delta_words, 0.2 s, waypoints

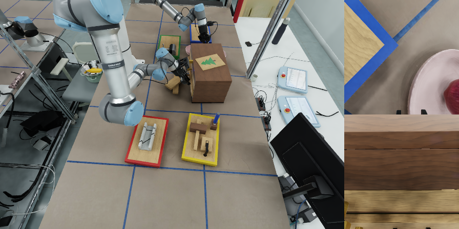R 131 916 934, 61 79 2, 1 1 -100, 40. L 319 944 1428, 30 89 -34, 60 -46 -65, 30. Camera 1006, 1 82 57, 100 -1 0

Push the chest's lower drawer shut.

R right 4 tipaway 0 close 1 L right 0 close 1
